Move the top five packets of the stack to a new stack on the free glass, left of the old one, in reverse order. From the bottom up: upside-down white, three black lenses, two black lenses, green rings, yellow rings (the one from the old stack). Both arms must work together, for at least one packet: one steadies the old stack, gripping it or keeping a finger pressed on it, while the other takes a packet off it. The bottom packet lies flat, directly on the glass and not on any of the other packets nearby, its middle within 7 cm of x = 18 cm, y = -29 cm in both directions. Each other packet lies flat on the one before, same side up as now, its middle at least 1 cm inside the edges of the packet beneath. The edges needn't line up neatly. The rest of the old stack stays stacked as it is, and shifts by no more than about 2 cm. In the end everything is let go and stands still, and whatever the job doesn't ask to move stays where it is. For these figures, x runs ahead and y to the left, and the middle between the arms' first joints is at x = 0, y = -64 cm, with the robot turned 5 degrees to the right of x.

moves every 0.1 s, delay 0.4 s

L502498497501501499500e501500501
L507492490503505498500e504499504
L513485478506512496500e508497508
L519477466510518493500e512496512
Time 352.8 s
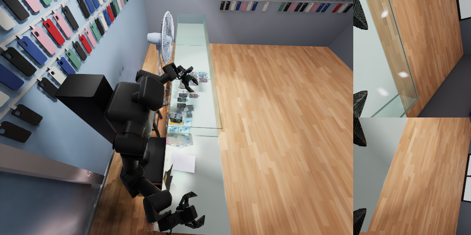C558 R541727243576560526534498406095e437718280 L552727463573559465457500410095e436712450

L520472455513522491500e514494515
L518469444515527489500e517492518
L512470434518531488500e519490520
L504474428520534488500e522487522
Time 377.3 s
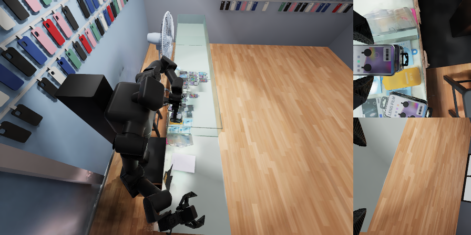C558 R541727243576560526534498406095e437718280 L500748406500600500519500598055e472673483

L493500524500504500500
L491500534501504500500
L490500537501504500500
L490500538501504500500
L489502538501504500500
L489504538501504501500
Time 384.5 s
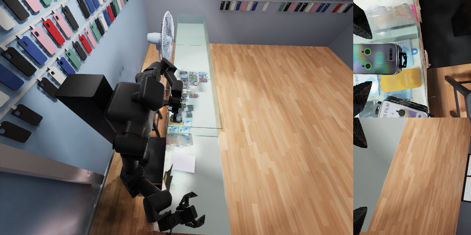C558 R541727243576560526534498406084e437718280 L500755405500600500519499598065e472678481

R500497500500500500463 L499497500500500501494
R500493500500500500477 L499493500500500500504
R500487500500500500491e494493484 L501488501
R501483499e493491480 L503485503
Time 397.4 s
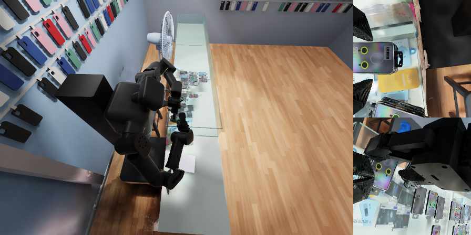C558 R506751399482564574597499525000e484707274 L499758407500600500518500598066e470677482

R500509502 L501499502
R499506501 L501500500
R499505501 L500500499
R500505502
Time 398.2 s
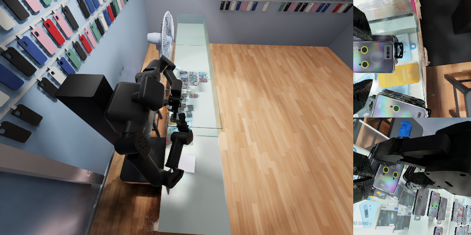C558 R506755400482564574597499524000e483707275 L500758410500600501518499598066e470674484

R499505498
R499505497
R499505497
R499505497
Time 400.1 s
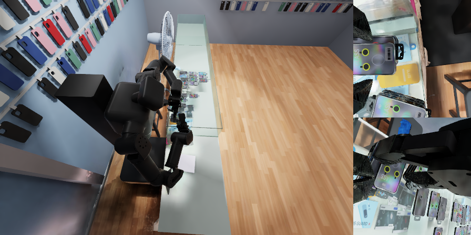C558 R506756401482564575597499525000e483708276 L500758410500600501518499598064e470674484

R499504498 L500500500500500500494
R499504498 L500497500500500500504
R499504498 L500494501
R499504498 L501488502
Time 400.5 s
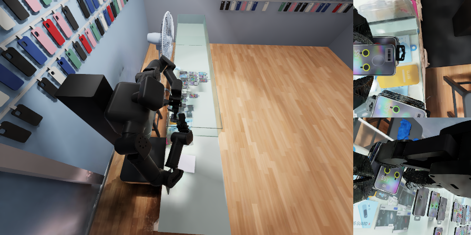C558 R506756401482564575597499525000e483708276 L500757409500600500515500599054e470674484

R499504498 L501485504
R499504498 L502490505
R499504498 L502497503
R499504497
R499504497
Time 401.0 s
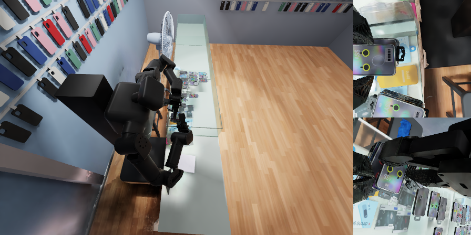C558 R506756401482564575597499525000e483708276 L499754410499600500515501599054e470672484

R499504498
R499504498
R499504497
R499504497
R499504498
R499504498
R499504497
R499504497
R499504498
R499504498 L496500512500503500500
R499504497 L493500524500505500500
R499504497 L491499534502506500500
R499504498 L489499536501506500500
R499504498 L493499525501504500500
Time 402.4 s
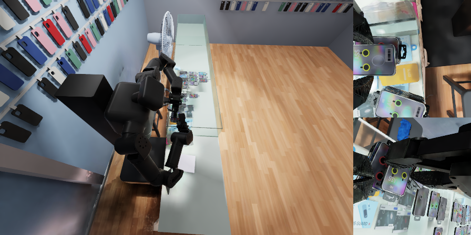C558 R506756401482564575597499525000e482708276 L500753411500600499516501599054e469668485

R499504497 L494500520502504500500
R499504497 L494501515500506500500
R499504498 L493501519501506500500
R499504498 L493501519501506500500
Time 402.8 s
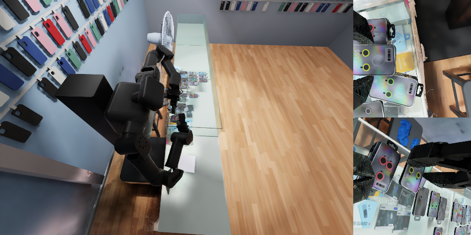C558 R506756401482564575597499525000e482708276 L497753422500600499524501597054e466653489

R499504497 L495501511500504501500
R499504497 L496502510500504501500
R499504498 L497503510500505500500
R499504498 L497502509501503500500
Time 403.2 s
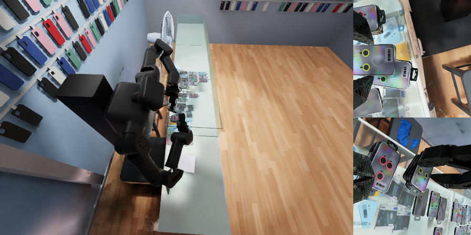C558 R506756401482564575597499525000e482708276 L495753429501600500532500595054e464644489

R499504497 L497503506501503500500
R499504497 L497504505500504500500
R499504498 L497504505500504501500
R499504498 L497503504
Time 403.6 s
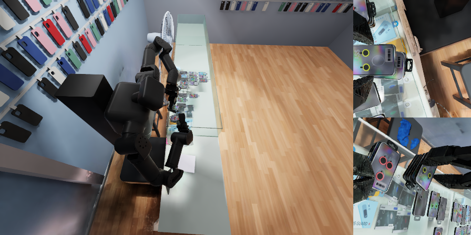C558 R506756401482564575597499525000e482708276 L494754433500600500538500593054e463640489

R499504497 L499504501
R499504497 L499505500
R499504497 L499506499
R499504497 L499506499
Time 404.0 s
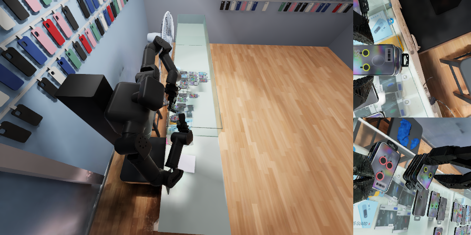C558 R506756401482564575597499525000e482708276 L493755436500600501542500591054e463639489

R499504498 L499504499
R499504497 L499502499
R499504497 L499501498
R499504497 L499500498
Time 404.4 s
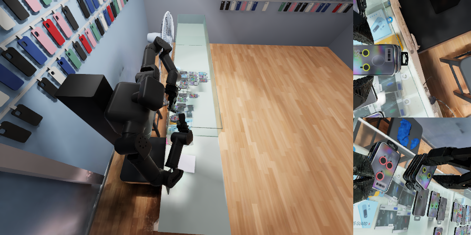C558 R506756401482563575597499525000e482708276 L493757436500600501542499591054e463640489

R499504497
R499504497
R499504497
R499504498
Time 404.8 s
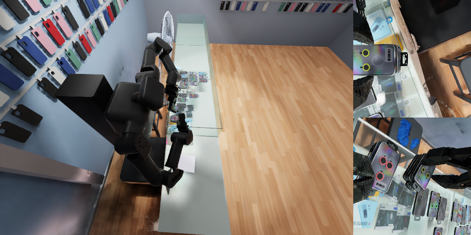C558 R506756401482563575597499525000e482708276 L493757436500600501542500591054e463641489

R499504497
R499504497
R499504497
R499504497
R499504497
R499499497 L500500500500500500523
R499495497 L500500500500500500523
R501486497 L500489500500500500518
R502478497 L500478500500500500508
R504467496 L503467502
R504463493 L503461502
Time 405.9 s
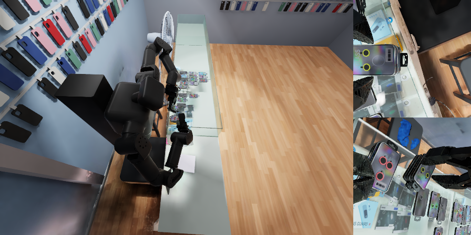C558 R506756400482564575597499524000e483708276 L493757436500600500542500591063e463640489

R505474496 L504475502
R504488499 L505492502
R501496500
R500496501
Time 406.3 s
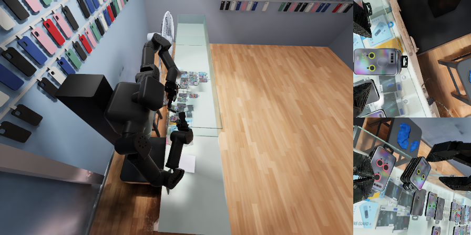C558 R505748398481565574597501524000e484706275 L491748435498600500542501591076e461634489

R500496501
R500496501
R501496501
R501496501
